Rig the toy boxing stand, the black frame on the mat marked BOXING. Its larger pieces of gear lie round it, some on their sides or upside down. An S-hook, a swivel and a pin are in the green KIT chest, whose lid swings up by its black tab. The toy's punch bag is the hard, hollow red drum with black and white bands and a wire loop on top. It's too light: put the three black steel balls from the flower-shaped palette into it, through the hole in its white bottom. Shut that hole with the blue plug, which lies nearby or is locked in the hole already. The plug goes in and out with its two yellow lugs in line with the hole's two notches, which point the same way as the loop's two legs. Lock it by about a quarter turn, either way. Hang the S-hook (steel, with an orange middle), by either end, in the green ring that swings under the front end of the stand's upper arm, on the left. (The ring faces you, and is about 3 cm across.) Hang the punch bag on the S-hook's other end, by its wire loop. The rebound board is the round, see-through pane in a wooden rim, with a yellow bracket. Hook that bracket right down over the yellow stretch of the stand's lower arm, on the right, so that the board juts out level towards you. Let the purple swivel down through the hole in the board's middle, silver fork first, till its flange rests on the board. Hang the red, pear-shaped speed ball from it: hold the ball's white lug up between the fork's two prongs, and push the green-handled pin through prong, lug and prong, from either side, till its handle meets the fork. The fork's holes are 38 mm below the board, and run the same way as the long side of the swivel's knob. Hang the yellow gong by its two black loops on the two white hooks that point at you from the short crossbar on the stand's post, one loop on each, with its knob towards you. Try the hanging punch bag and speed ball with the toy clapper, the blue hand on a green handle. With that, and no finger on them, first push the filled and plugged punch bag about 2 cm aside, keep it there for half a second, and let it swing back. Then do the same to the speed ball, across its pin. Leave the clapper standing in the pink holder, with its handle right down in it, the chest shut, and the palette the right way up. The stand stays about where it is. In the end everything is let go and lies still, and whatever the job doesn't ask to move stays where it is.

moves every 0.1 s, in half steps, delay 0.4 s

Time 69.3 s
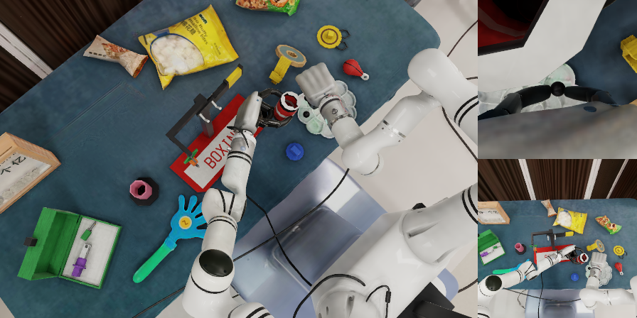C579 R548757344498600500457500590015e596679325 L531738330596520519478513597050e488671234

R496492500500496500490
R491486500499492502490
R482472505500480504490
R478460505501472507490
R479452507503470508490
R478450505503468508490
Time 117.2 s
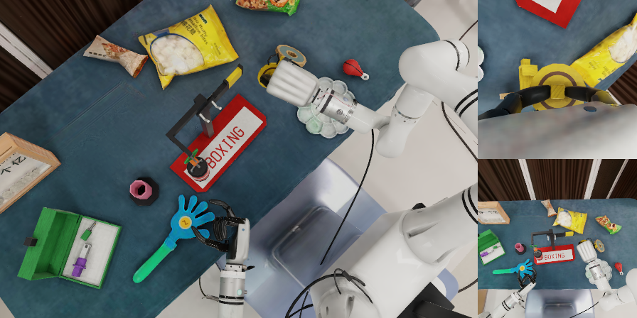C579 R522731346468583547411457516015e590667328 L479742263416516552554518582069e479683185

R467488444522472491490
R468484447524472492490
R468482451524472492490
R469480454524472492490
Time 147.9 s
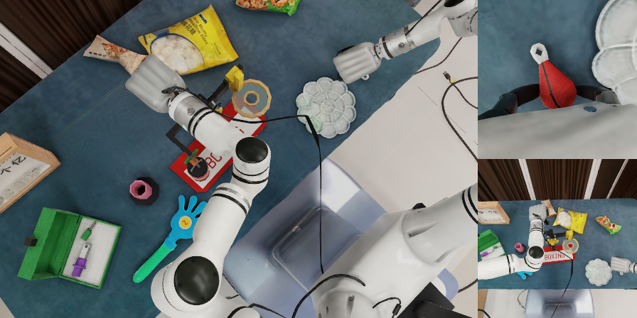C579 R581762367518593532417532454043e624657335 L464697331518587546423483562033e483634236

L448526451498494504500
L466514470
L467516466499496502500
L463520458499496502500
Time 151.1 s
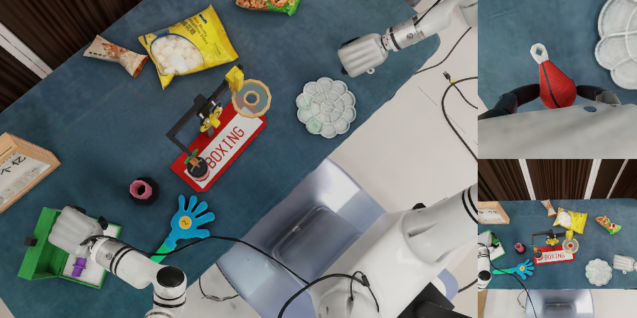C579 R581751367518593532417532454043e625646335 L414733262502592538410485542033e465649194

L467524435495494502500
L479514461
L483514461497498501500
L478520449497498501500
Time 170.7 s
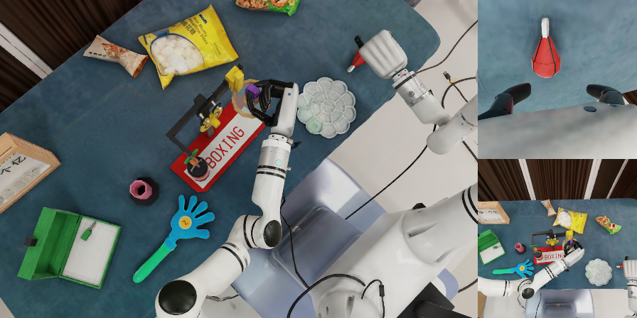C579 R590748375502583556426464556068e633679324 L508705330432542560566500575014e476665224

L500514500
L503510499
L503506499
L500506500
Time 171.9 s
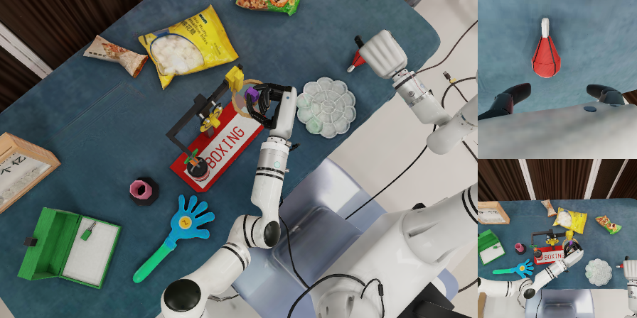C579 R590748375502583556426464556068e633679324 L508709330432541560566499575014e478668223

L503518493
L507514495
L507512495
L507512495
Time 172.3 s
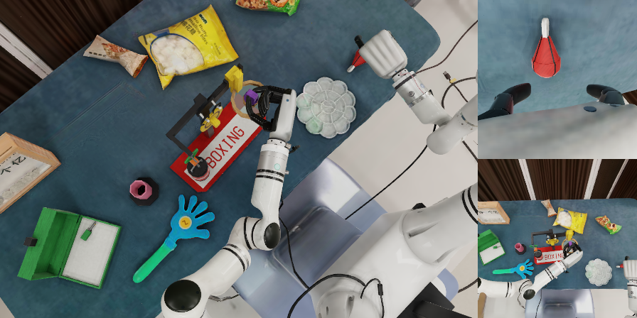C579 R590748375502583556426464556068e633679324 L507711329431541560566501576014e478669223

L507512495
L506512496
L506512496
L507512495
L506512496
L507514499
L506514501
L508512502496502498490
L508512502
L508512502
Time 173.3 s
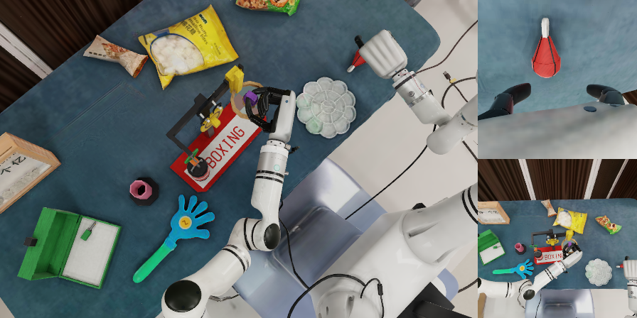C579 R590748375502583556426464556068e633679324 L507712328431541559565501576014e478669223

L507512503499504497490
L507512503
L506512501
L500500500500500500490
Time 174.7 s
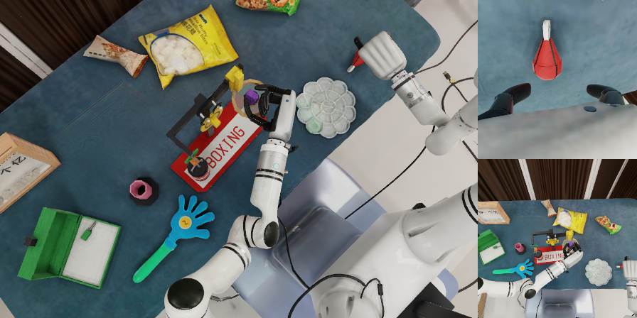C579 R590750375502583556426464556069e633681323 L508713330432542560566500575032e479670223

R501528512 L526480470
R503518508 L507488452501494489489
R503510504 L484498437502490483489
R501506503 L477500451501490489500
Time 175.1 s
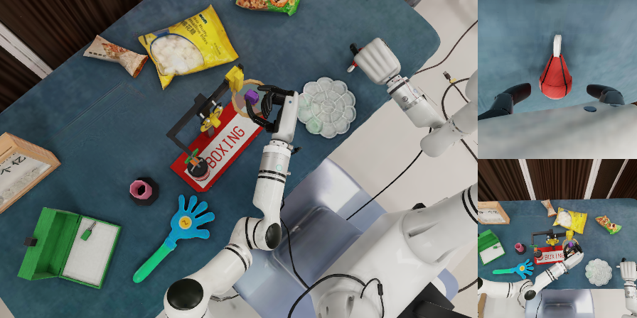C579 R590758375502583555424465555069e632686320 L510713329432542561567500574033e479670223

R502502501 L475502455502492487500
L466506446502490483500
L458506440502486483500
R502500501500502500460 L455506441502486481500
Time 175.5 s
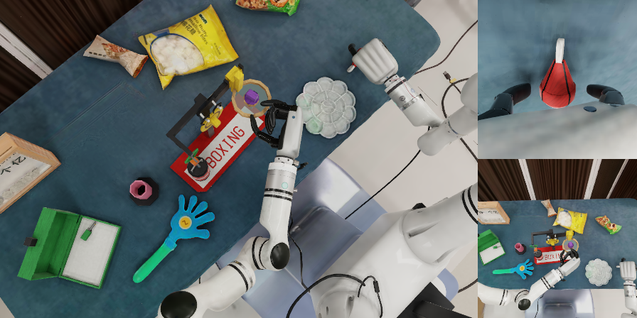C579 R590762376502583555424466555069e631689318 L511710318433546558563495577029e476671217

R502500501500502500460 L454510443502486481500
R500500500500500500460 L454508444503486484500
R500502500500500500462 L455508445504484482500
R500500500500500500462 L451510445502484481500
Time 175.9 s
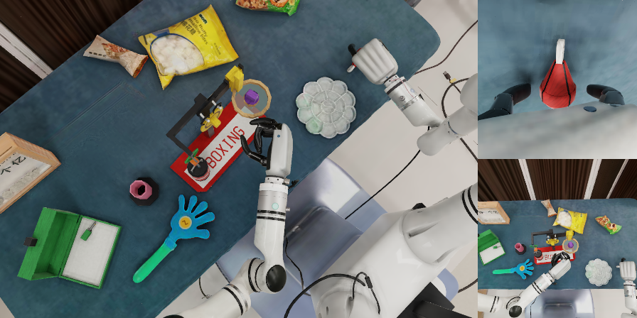C579 R590762376503584555424466556059e631689318 L505712307436555553556487582029e474673207

R500500500500500500462 L455512450502486483500
L453510451502484486500
L453512451504482482500
L456510457503484484500
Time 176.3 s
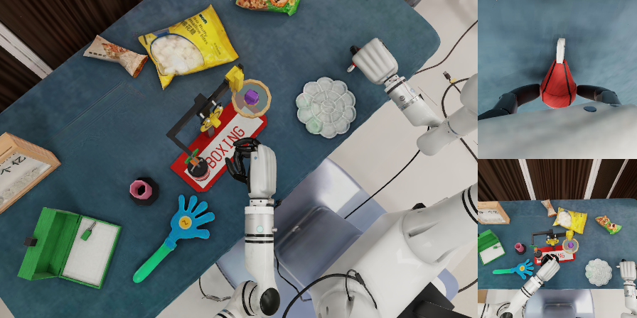C579 R590762376503584555424466556043e631689318 L496715295439564547544478587029e472674195

L453512460502484486500
L448514457503480484500
L454512462504482487500
R500486500 L454514467504484487500
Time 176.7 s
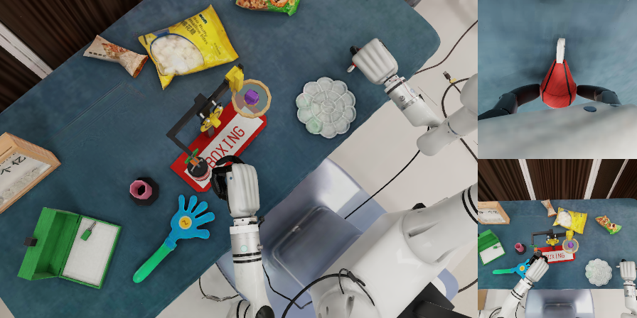C579 R590762376503584555424466556043e631689318 L487718285444572541531472591029e472673186

R500474500 L446516465503482484500
R498472504 L449512471502484487500
R496460503 L446514474502482486500
R497446501 L438520472504478482500
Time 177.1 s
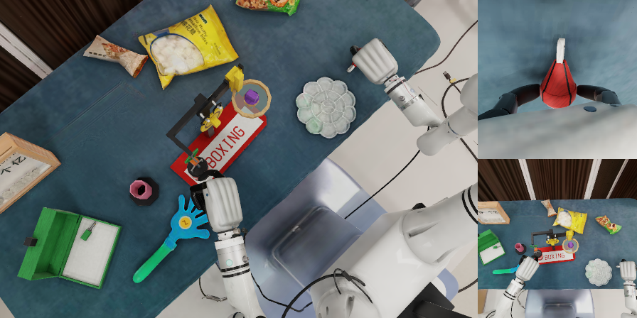C579 R590762376503584555424466556043e631688318 L478722277449578536515467593029e473673179

R497452505 L445516476504482487500
R498476504 L446514478504482487500
R497492501 L437518479503480484500
R497496501 L444516482504482487500
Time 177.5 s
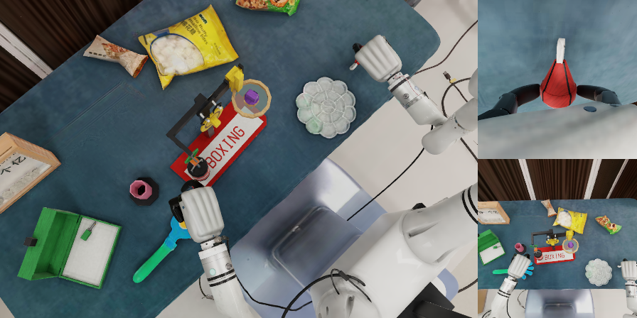C579 R591756376503584554424467556043e633683321 L468726272455584532499464593029e474671175

R497498501 L444518482504482487500
R497498501 L438522481504480482500
L446518483502484487500
L446516483503484488500
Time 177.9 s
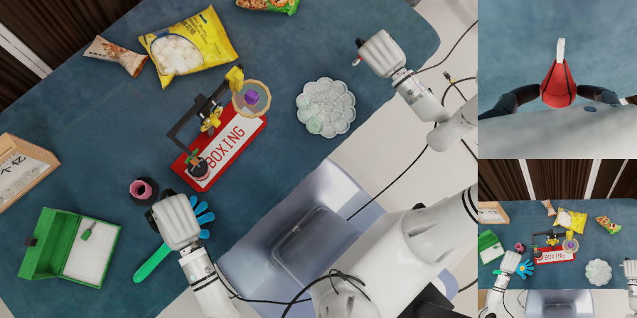C579 R591751376503584555425466556043e634679324 L456729267462588529482462591029e474671173

L439520484506480483500
L445516485504482487500
L446516487504482487500
L438520486506480483500
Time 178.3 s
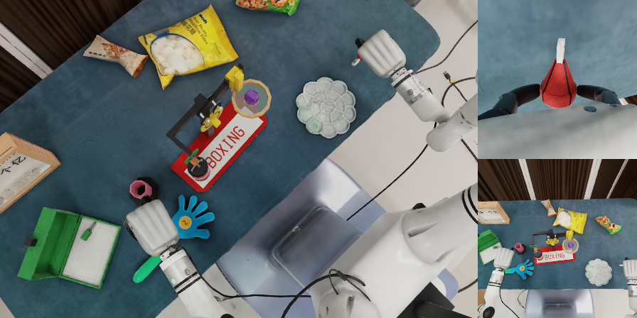C579 R590751376503584555424466556043e634679324 L446734264468591527467462587029e474670173

L447516486504484487500
L449518486504484487500
L440520487506480483500
L449516486504482487500
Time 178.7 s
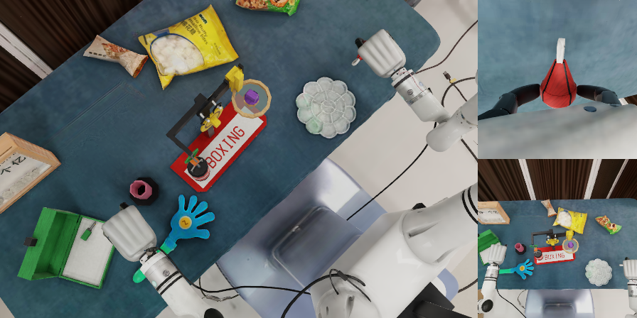C579 R590751376503584555424466556043e633679324 L434738260476593527451464579029e474670174

L452516488506484487500
L450518489508482484500
L451516487504484487500
L473508496502492492500
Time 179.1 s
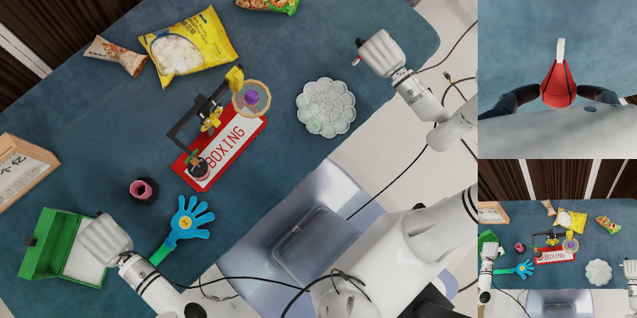C579 R590751376503584555424466556043e633679324 L424742257482594528438467572029e473670175

L479506497503492495500
L475506497503490493500
L476508495503492493500
L481506498503494495500
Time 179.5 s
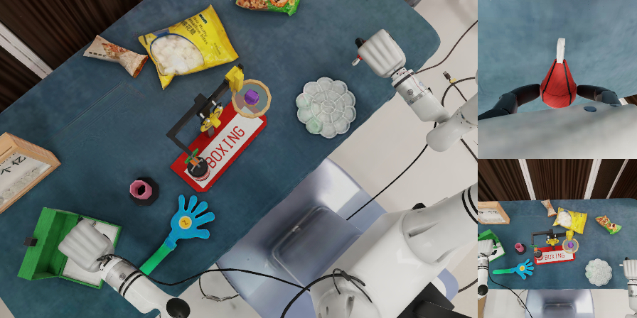C579 R590751376503584555424466556043e633679324 L413746254489595530427472562029e473670178

L484504497502494496500
L487502500503494495500
L487504498503496495500
L487502498502496496500
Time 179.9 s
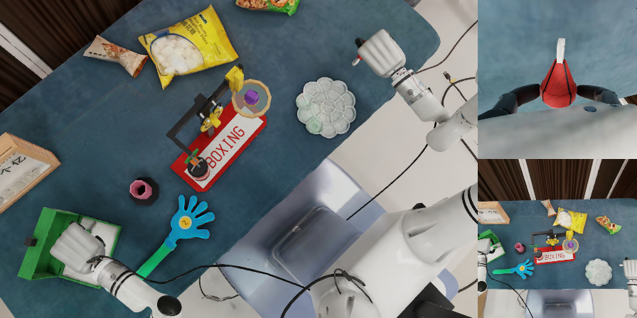C579 R590751376503584555424466556043e633679324 L409747253492595531423474558029e472670179

L486502498501496498500
L492500503
hold
hold
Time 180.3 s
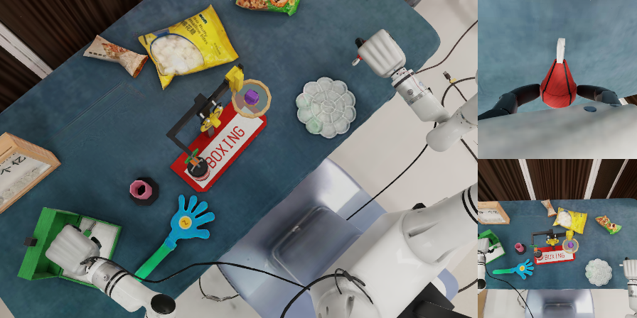C579 R590751376503584555424466556043e633679324 L406748252494595532419477554029e472670180

hold
hold
hold
hold
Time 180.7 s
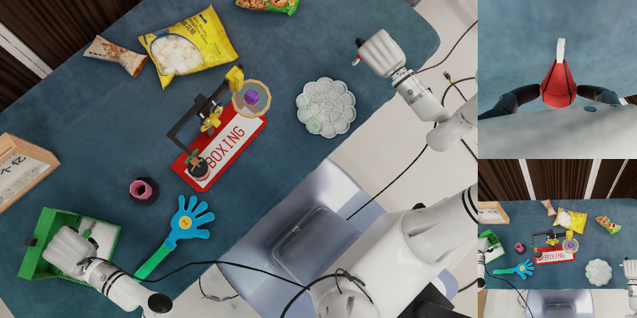C579 R590751376503584555424466556043e633679324 L405749252494595532418477553029e472670181

L496508498
L493516497498500499500
L487532496493502501500
L480544495490502502500
L484550497491504500500
L490546502494504499500
L496540505493502501500
L502536510
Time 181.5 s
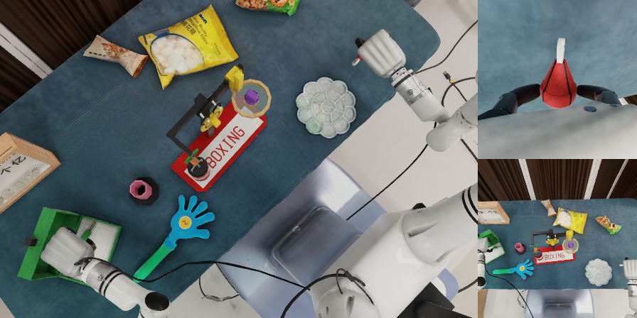C579 R590751376503584555424466556043e633679324 L402753251494595530418478553028e473673184

L506524512
L505514507
L503506504
hold
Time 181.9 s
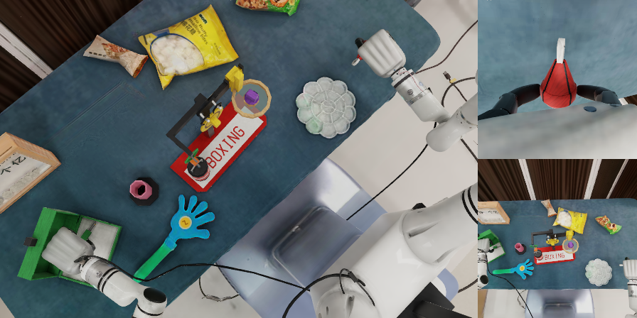C579 R590751376503584555424466556043e633679324 L399761251494596527418480553028e475679190

hold
hold
L502500501500502500474
L500500500500502500474
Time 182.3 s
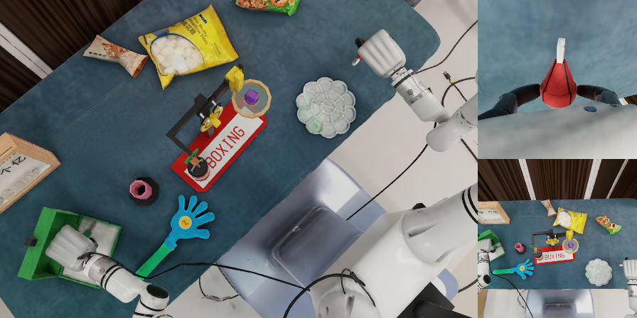C579 R590751376503584555424466556043e633679324 L399764252494596526418481554028e477681193

L498500499499502502491
L498500499500500500491
L502500501500500500491
L502484501
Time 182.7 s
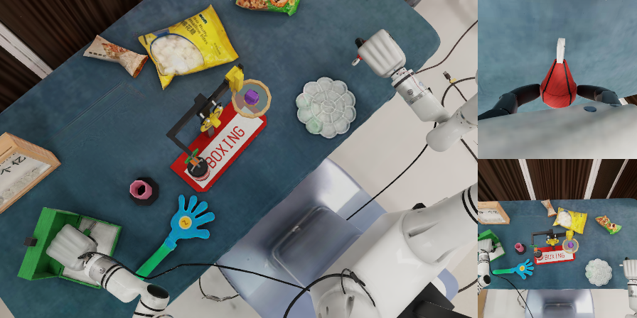C579 R590751376503584555424466556043e633679324 L400764252495596527418481554013e477681193

L500468500
L492442498
L492428498
L489452495
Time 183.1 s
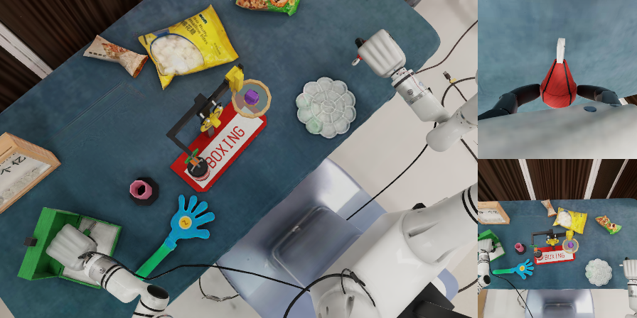C579 R590751376503584555424466556043e633679324 L400764252494597525419481555013e476680192

L489482495
L497498496
hold
L497498496
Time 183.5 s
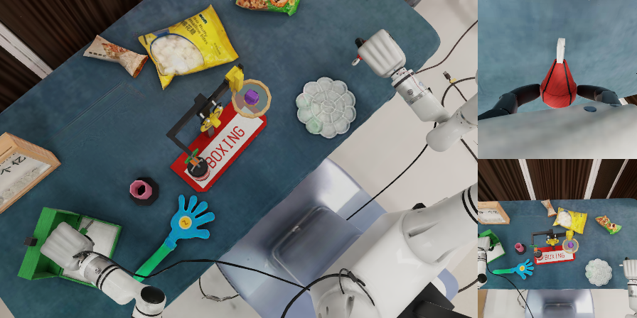C579 R590751376503584555424466556043e633679324 L400754253495597525419481556013e472673187

L495498496
L496498498
hold
hold
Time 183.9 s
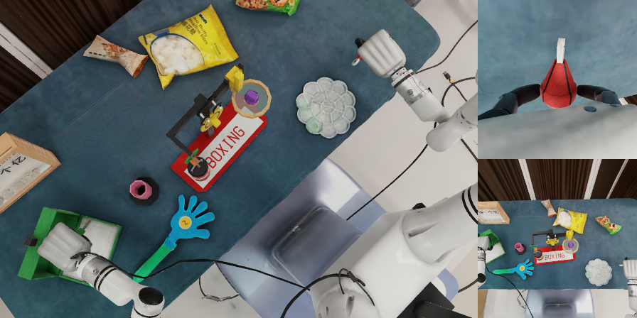C579 R590751376503584555424466556043e633679324 L400753253495596526419481555013e472672186

hold
R490502497496498503490 L505496503500502504491
R482504496493496505490 L511494505498506508491
R462508491484492510490 L528490511492514516491
R448512488478490514490 L539486516489518523491
R438512486476486517490 L543482521491522529491
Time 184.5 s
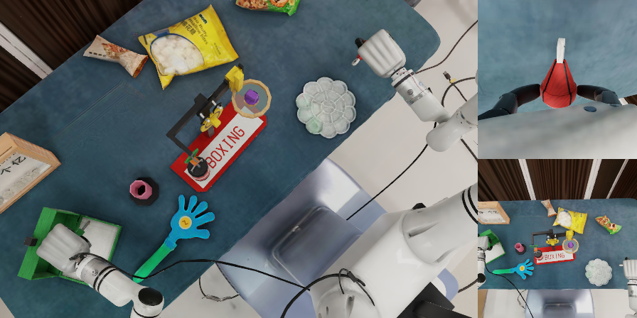C579 R590751376503584555424466556043e633679324 L400753252495596526419481555013e472672186

R437512483474484516490 L546482520491522529491
R436508485475484515490 L550484520491522529491
R434506486474486516490 L550480520491522529491
R435504487474486516490 L553482519491522529491
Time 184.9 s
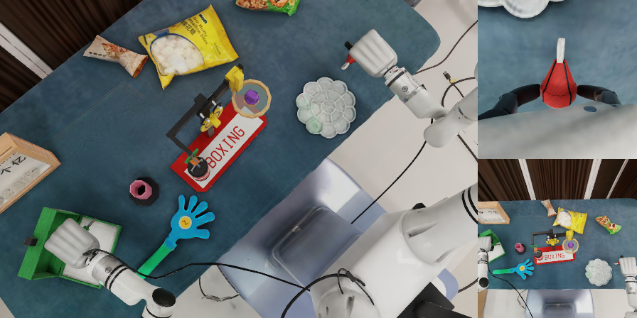C579 R581754374491590543424466556043e631677326 L404749254483596522428472563013e472673184

R435500487473486514490 L552480521492524530491
R438496486474486512490 L553482519491524529491
R436494485473486514490 L553480519491522529491
R440496482472486513490 L555480520491522529491
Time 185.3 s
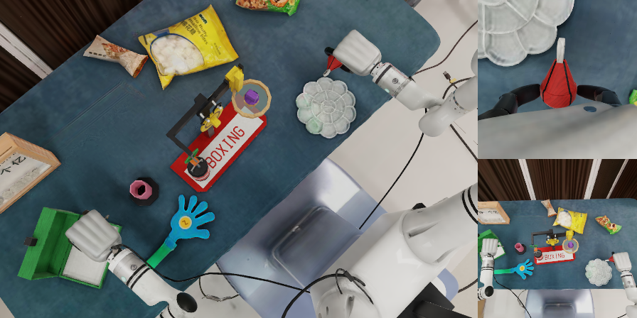C579 R567756370475594522423467554043e628674329 L413745258465592519445463575013e474675183

R440496478472486511490 L555480520492522530491
R442498472472486511490 L555480520493522528491
R443500466471486510490 L556480518491522529491
R444502460470486508490 L556480518491522529491
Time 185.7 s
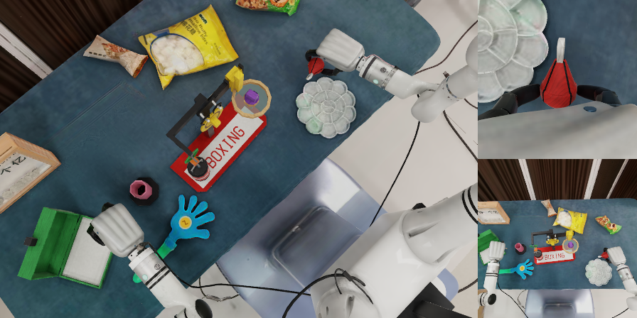C579 R553755365463593498421470554043e623670331 L423740261448583519467459585013e475677182

R443500457470488508490 L558482519493522528491
R467500475485492504490 L538490514497514516491
R467498475485492504490 L536490513497514516491
R454494467473492505490 L544484515492518525491
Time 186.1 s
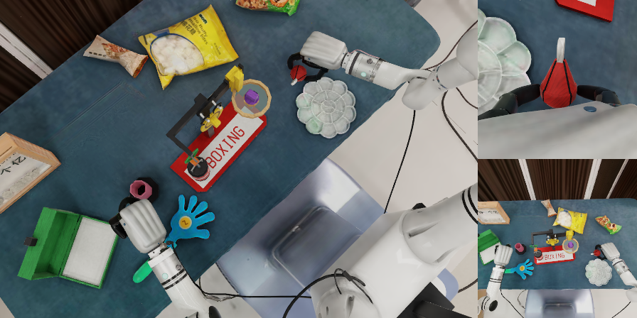C579 R541755359456586473419474553043e618669332 L433735264434571523489461591013e476678183

R465498472483492503490 L538490514494516517491
R465498472483492503490 L538490514497514516491
R454494462473492505490 L542484514495516524491
R464494469483492503490 L538490514497516516491
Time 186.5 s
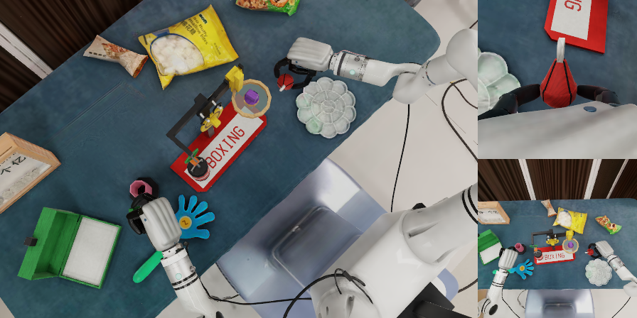C579 R532754353454577456417479552043e613669332 L440732267426561527505464593013e476679183

R466496468484492501490 L536490513496514518491
R456492463474492503490 L542486514494516526491
R463494467481492502490 L540490515497516516491
R465494467483494503490 L538492514497516516491
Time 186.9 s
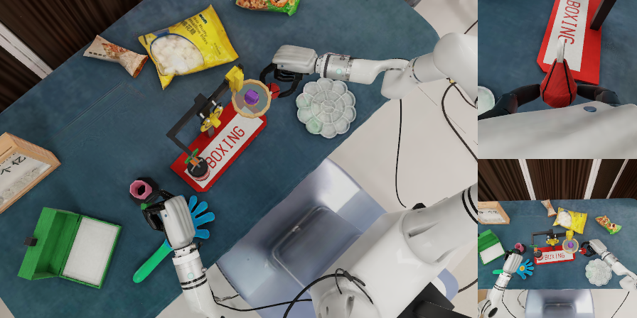C579 R524752347453568443415484551043e608670332 L447729269420552532517469594013e476679184

R455488460474494503490 L542488514495516524491
R462492464481492502490 L537490511495514520491
R485500486496496500490 L540490513495516520491
R499504497 L549490517493520528491
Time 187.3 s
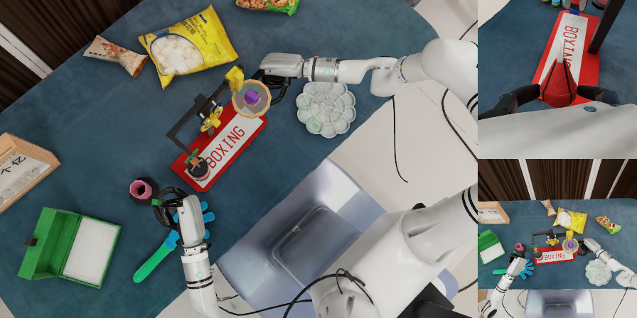C579 R515750339455556430413490548043e602671330 L454727271417540539531476592013e475678185

L557490521492522530491
L555490520494522530491
L553492519494522530491
L552496521493522532491
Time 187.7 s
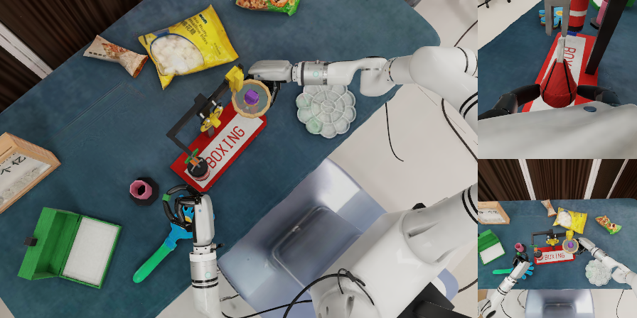C579 R509748334456548424412493546043e598673328 L461724274415527546544486589013e474677187

L552496521494522530491
L551496523494522530491
L549498523494522530491
L548500525494522530491e493486514
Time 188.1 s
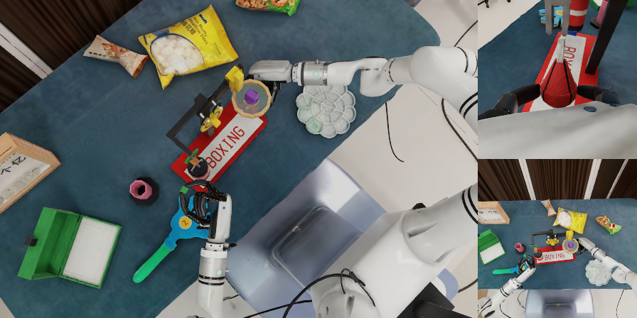C579 R509749334456548424412493546043e598673328 L471721278418509557557502582013e473675190

L549504528495522533491e494488517
L546504529495520533491
L542506532496520531491
L542506532496522531491
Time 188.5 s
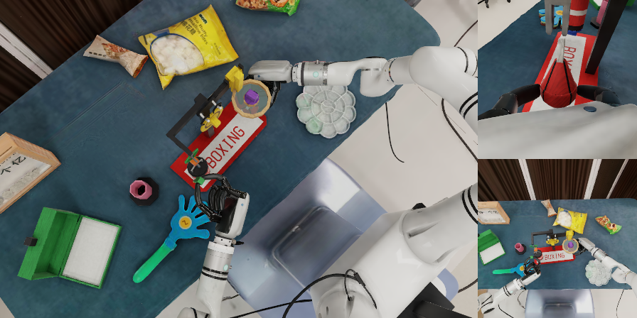C579 R509749334456547424412493546043e598673328 L480720283427493568566519573013e471672195

L542508533495522533491
L542510533495520533491
L542514533497520534491
L541514535498520532491
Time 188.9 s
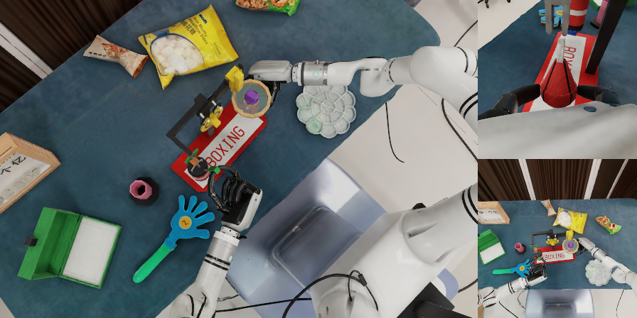C579 R509749334456547424412494546043e598673328 L488721289440479578569537563013e470669200

L540512537496520531491
L543512536495522533491
L540514537497522534491
L538514536497520534491
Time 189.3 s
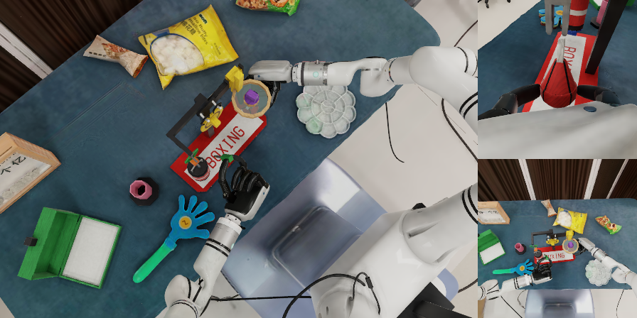C579 R509749334456547424412494546043e598673328 L496723296458469585565555552013e470666207

L538516536497520534491
L538514536498520532491
L538516536500520533491
L541516535498520532491
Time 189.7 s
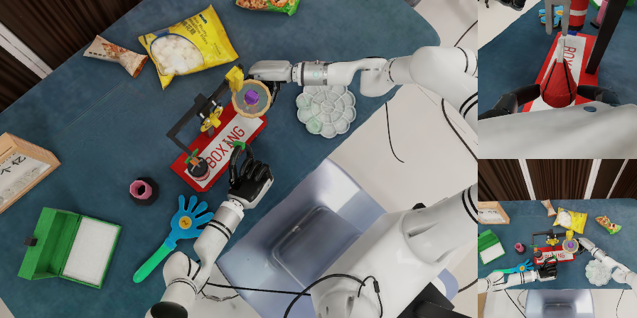C579 R509749334456547424412494546043e598673328 L503725304479463590556571542013e472661216

L525512521497512521491
L523510518498510519491
L522514519499512521491
L523508522499512520491
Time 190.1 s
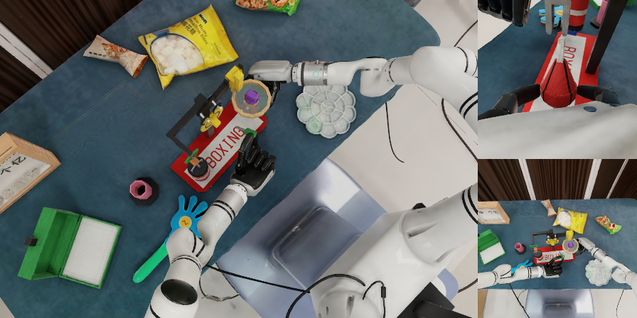C579 R509749334456548424412494546043e598673328 L510728312500461592543583535013e475657224

L517508510498508513491
L514508507499508511491
L516510508498508513491
L516510508498508513491
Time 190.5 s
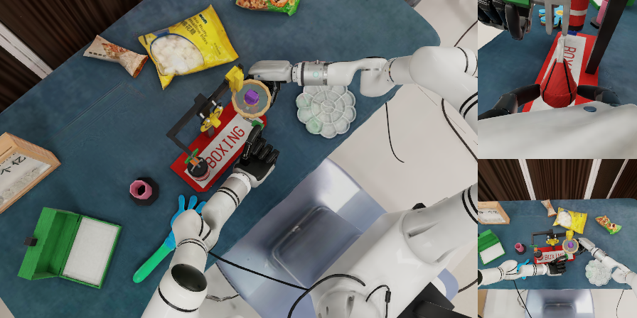C579 R509749334456548424412494546043e598673328 L514729317512463592533589531013e478654230

L514508507499506511491
L513508506499506511491
L513508506498506508491
L513508506498506508491
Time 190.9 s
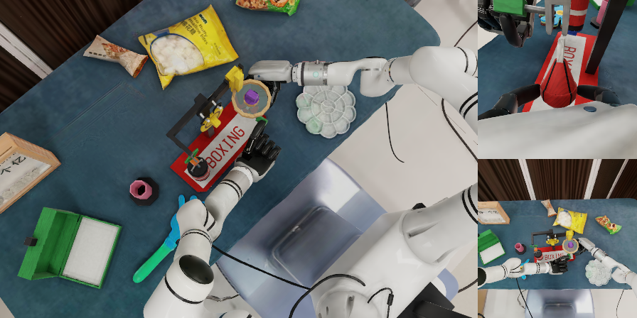C579 R509749334456548424412494546043e598673328 L516730319519465592527592530013e480653233

L508508502499504506491
L505506498
L504504497
L502504496
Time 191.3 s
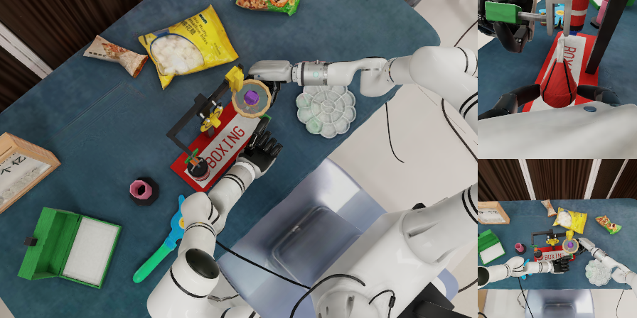C579 R509749334456548424412494546043e598673328 L518731321524466591523593529013e481652235

L502504496
L504504497
L504504497
hold
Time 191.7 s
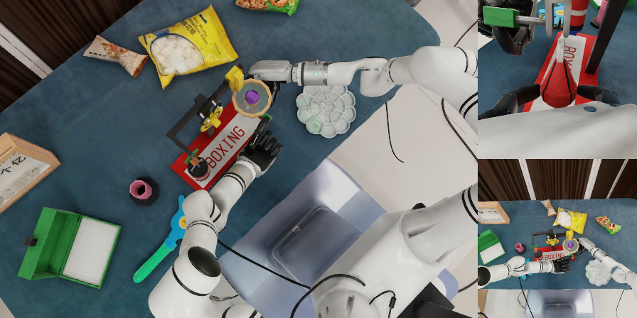C579 R509749334456548424412494546043e598673328 L519731322526466591521593529013e482651236

hold
hold
R501498498500498500490 L502498501
R502496496500496500490 L504496502
